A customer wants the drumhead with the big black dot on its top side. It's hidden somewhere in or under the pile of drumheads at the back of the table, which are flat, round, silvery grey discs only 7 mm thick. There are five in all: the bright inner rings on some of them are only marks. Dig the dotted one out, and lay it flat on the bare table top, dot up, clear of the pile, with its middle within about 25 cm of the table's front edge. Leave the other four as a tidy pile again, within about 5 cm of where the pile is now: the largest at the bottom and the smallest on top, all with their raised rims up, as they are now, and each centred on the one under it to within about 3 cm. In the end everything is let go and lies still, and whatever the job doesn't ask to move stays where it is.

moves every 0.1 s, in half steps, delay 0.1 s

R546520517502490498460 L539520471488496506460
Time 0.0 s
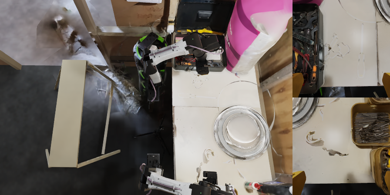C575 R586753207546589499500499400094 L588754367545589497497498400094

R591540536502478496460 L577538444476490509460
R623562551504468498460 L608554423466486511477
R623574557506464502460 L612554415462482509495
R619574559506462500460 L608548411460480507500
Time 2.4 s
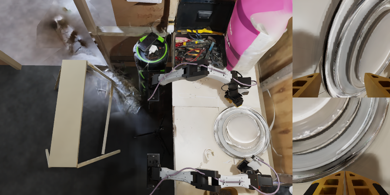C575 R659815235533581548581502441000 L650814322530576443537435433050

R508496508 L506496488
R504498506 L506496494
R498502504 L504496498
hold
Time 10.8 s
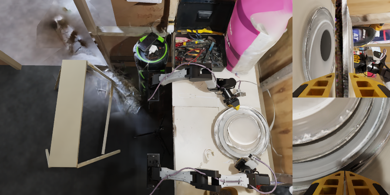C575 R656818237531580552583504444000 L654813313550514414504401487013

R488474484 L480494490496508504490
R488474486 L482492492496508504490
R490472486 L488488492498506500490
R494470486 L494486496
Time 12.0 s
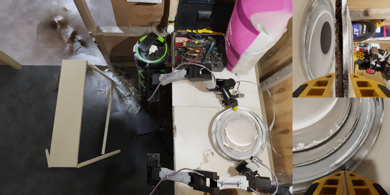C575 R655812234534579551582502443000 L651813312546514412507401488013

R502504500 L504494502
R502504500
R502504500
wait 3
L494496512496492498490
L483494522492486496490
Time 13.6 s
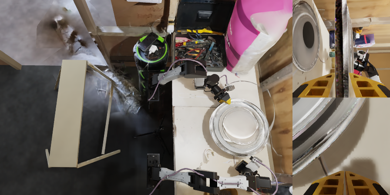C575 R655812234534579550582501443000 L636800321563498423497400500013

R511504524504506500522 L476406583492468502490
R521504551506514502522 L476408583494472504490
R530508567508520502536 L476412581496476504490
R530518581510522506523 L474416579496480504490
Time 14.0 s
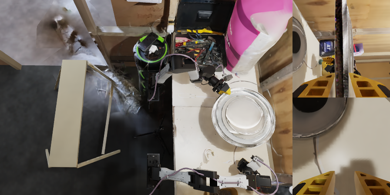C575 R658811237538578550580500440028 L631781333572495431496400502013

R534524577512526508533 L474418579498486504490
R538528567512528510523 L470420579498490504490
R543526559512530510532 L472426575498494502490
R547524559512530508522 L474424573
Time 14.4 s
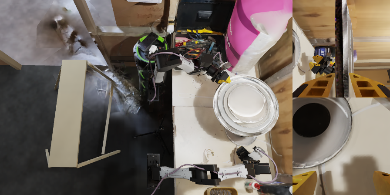C575 R663814250541576550575504434072 L625766345578496437497400503013

R547528561512532506516 L485436560
R545532561512532506507 L491446548
R539540559514534506500 L499470530
R537546557514536506500 L506488520
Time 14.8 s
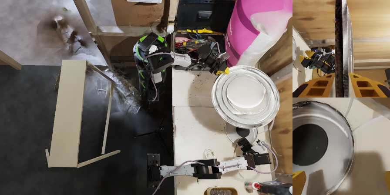C575 R671818260546574549566508426093 L620756353578495437496400502013

R525544543512532508500 L512496514
R517540530510528508500 L516496516496496504490
R512524512506520504500 L518496518496494504490
R510510502504514502500 L516498518498494502490
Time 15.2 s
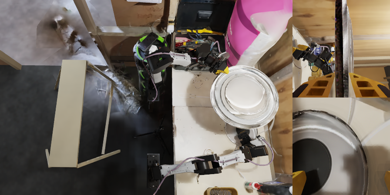C575 R674825268550573546556513418093 L620755353576495435496400503013

R506504498502510502500 L514506514498494504490
R504506500502508500500 L512512510498496504490
R504504500502506500500 L510512508
R502506500 L508510506
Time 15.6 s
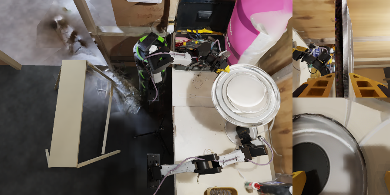C575 R675824268552572545553514417093 L621755355577495436497400503013

R498510500 L504502504
R498510500
R496510502
R496510502
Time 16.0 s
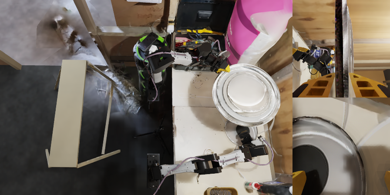C575 R675824267553572545552514416093 L621756355578496437498400504013

R496510502
R496510502
R496510500
R496510500
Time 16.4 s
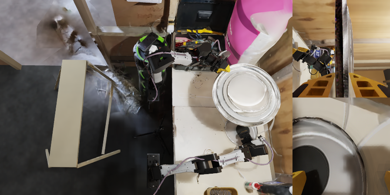C575 R676824268553572545552514416093 L621755355578495437497400504012

R496508500
R498504500
hold
hold
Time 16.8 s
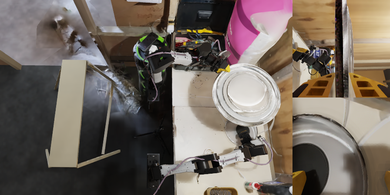C575 R675825268552573545552515416093 L621755355578495437497400504012

hold
R492506502498498504500
R486510506498498508500
R484510514498496508500
R485506522500494504500
R473506555500488504500
R460506585500482506500
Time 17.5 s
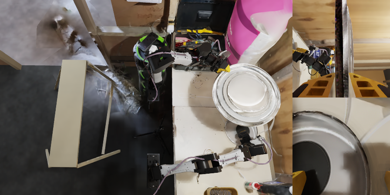C575 R674826269551574544552515416093 L621755356578495437497400504012

R451506605500480506500
R449506607500478504500
R450504599500480504500
R450504591500482504500
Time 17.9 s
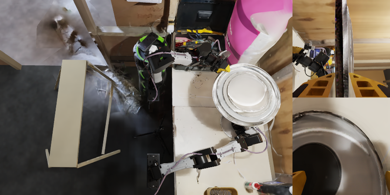C575 R668827283546575548560515421093 L621755356578495437497400504012

R448502585500482504500
R446502585500482504500
R440504585500482506500
R436504584500480506500
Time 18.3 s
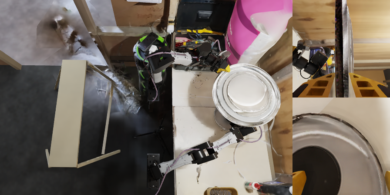C575 R659827300539575553568514428094 L621755355578495437497400504012

R430506582500480508500
R426508584500480508500
R420510584498480510500
R412512584498478512500
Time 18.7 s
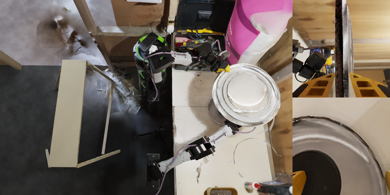C575 R650827313535576555575513435094 L621755355578495437497400504012

R406514584498478514500
R402514582500478514500
R398516582500476516500
R392518581500476516500
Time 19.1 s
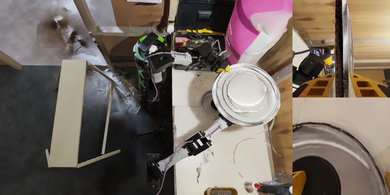C575 R640827326529577557581512442094 L621755355578495437497400504012

R392518577500476516500
R388520575500476516500
R409518558500480514500
R435512538500486512500
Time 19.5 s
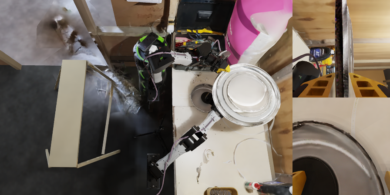C575 R624828339520579559587514452094 L621755355578495437497400504012

R475502523506494504500
R499490522512496498500
R513482524516498494500
R524474521516498492500
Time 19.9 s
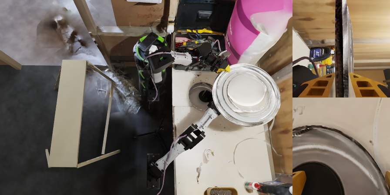C575 R622828343519576562589514455094 L621755355578495437497400504012

R516478512512500494500
R510482508508498498500
R504484504506498500500
R504486502
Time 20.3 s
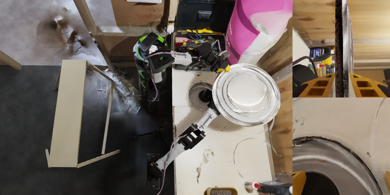C575 R624826346522573565589512456094 L621755355578495437497400504012

R504486502
R502486502
R502486502
R502486502
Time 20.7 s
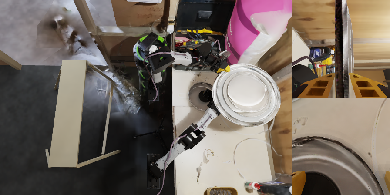C575 R623826346521573565589513457094 L621755355578495437497400504012

R504488502
R506488500
R506488500
R508488500
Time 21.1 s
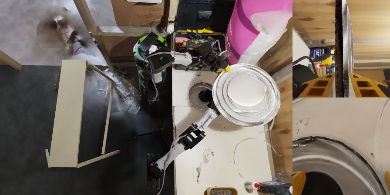C575 R623826346520572566590514458094 L621755355578495437497400504012

R508490500
R506492500
R504498498
R502498498
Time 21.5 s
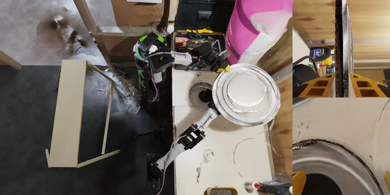C575 R623825346520572567590514458094 L621755355578495437497400504012

R502498498
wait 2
R535496473502508498481
R569494446504516498481
R606490413504524496470
R623490391504528494479
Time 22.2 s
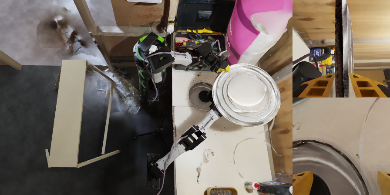C575 R630824342524571566588514454070 L621755355578495437497400504012

R625486381506530492470
R619486379506528492479
R603494370502528496470
R595498366500528498480
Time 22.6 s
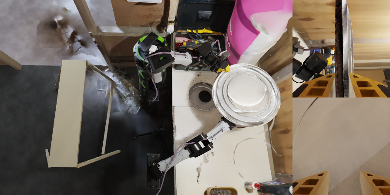C575 R652822320539568563578512439029 L621755355578495437497400504012

R586498358500526498477
R578498354498524498485
R550494343490510500500
R522492336482496502500
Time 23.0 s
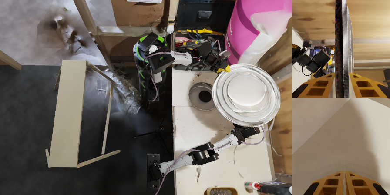C575 R668823295549568555566512426000 L621755355578495437497400504012

R482480340476476499500 L515508474
R460456345474460495500 L529514451
R440428352478450489500 L548536431500500500490
R437410360482444484500 L556554419500502500490
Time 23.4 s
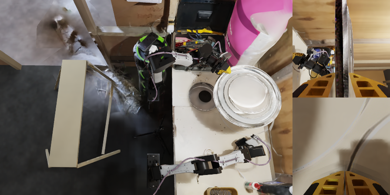C575 R665827264538579548568511427000 L624757352577495437497400504012

R445418373488454484500 L564578426502502500490
R459434385492464482500 L566594432502502502490
R472458421496476486500 L566606440502506502490
R477472451498484490500 L561608441502510500490
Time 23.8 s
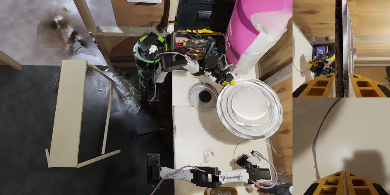C575 R659818239534581548578505437000 L633770339574496433498400504012

R482476488500486492500 L559610441504514502490
R484474508500488494500 L558610439506518504490
R486472516502490494500 L551600441508524502490
R486472514502492494500 L547588443508528500490
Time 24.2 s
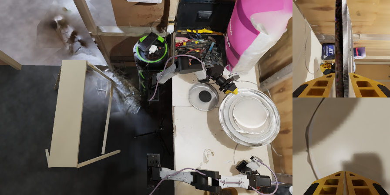C575 R658818234533581549580503440000 L645790332569499428502400504012

R486472514502492494500 L537574443508532500490
R488472514500492494500 L531566441508534500490
R494470512500494492500 L523560441510534502490
R498480508500496494500 L519556442510534502490
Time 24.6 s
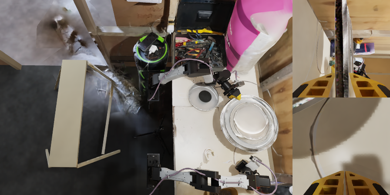C575 R657816234533580550581503441000 L655803326561502420504400500012

R506506514 L515548446508534500490
R513532522 L513540448508532498490
R517554526 L507534450508530498490
R517572528500500506500 L503532452508530498490
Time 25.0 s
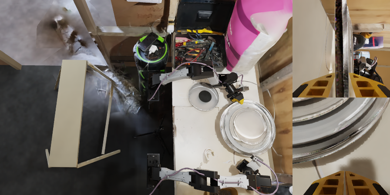C575 R658813235536579550582499442000 L660810322552506415506400497012

R510590518500502510500 L493532458506524498490
R504606508500504514500 L485534466506520498490
R492604498500504516500 L481528472504516500490
R480606494500504518500 L481520474502514500490
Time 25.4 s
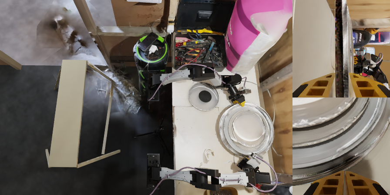C575 R661817238539577551583495444000 L663814319545510411506400492012

R472608487500504518500 L481512474500512500490
R472608485500504516500 L481508474500512500490
R476590489500504516500 L481508474500512500490
R482572490500504514500 L481508474500512500490
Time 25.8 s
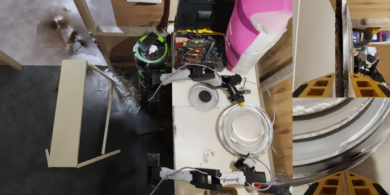C575 R659824238538577551583496444000 L663815319545510411506401492012

R488560490500504512500 L483508476500512502490
R488558492500504512500 L482506480500510502490
R490554496500502512500 L484504482498510502490
R490554498500502512500 L486502486498508504490
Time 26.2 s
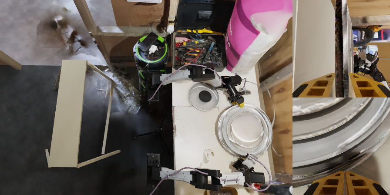C575 R659826237537578551582497443000 L662816318543510411504401490012

R490552498500502512500 L488502490498506504490
R490548500500502510500 L488502490498506506490
R492540502500502510500 L490502492498506506490
R490540502498502510500 L490502492498506506490
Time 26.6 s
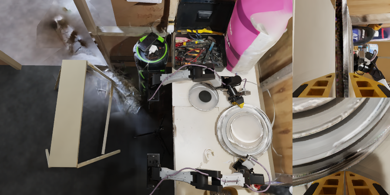C575 R658828236537577551582499443000 L662816317543510410503401490012

R492538502498502510500 L490502492498506506490
R492538502498502510500 L490502492498506504490
R492538502496502510500 L490502492498504504490
R492538502496502508500 L490502492498504504490
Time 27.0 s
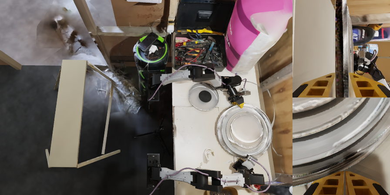C575 R658827236537577552582499443000 L662816317543510410503401490012

R492538502496502508500 L492502492498504504490
R492510500496502510500 L492502494
R494482496496502510500 L494502494
R500462504496502508500 L494502494
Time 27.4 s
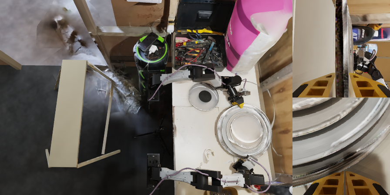C575 R658827235535578552582501443000 L661816317541510409506401491012

R514446512
R527442537498498492500
R537438559502498488500 L504502506502496494490
R536448569504498488500 L504502506502496494490
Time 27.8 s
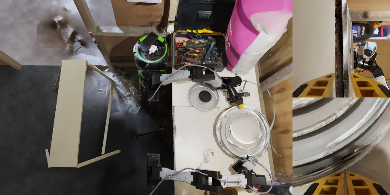C575 R656827234531582548580504441000 L660816316539510409508401492012

R530460579506496490500 L504502506502498496490
R520474577510492490500 L500504504
R516486572510490490500
R506496568512490492500 L498502496
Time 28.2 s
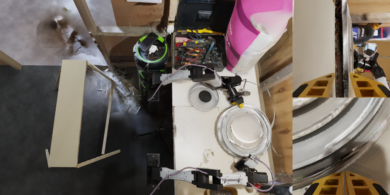C575 R660827235534583544579501438000 L661816317541510409506401492012

R496506564512490494500 L496502494
R490502562512488498500 L494502494
R482502562510488504500 L492502492
R481502560510488504500 L492502492
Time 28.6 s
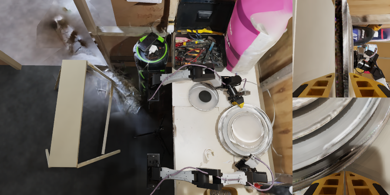C575 R663828235538581545579497438000 L662816318542510410505401491012

R481502560510488504500 L492502492
R479502559510490504500 L492502492
R479502559510490506500 L492502492
R479502559510488506500 L492502492
R479502559510488506500 L492502492
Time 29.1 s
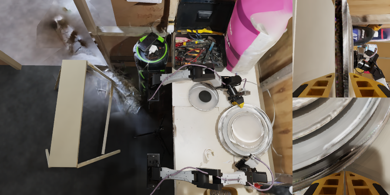C575 R663828235539581545579497438000 L662816318542510410505401491013

R481502560510488506500 L492502492
R483494524510488506500 L492502492
R488488486510488506500 L492502492
R490466482512492500500 L494502494
R496448482510496492500
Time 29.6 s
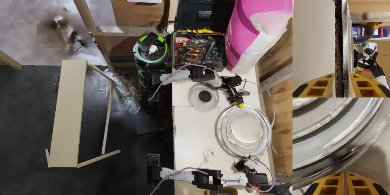C575 R660827234534581547580502440000 L661816316540510409505401491013

R502424496510502490500 L504502506
R506398512512506486500 L514504518502490498490
R523388539512508484500 L521504527502486498490
R543378559514510482500 L521502527502484498490
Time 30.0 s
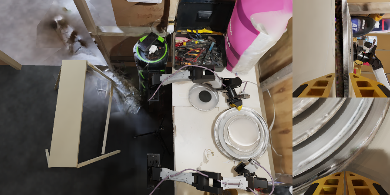C575 R660827231534580549578504438000 L658816313534509406505400492013

R554390577512510480500 L521502525502484498490
R560404589511510478500 L521502525502484498490
R542448563508510484500 L521502523502486498490
R529484529506510492500 L516500516502490500490
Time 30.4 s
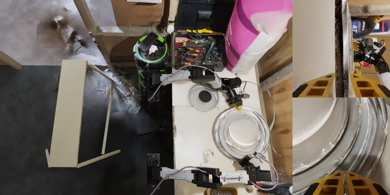C575 R666818243541575552577502436000 L659816313536509407505400492013

R518510504502510498500 L510500512502494500490
R510528490500508500500 L508500510
R504530490500508500500 L508500510
R500530488500506502500 L506500510
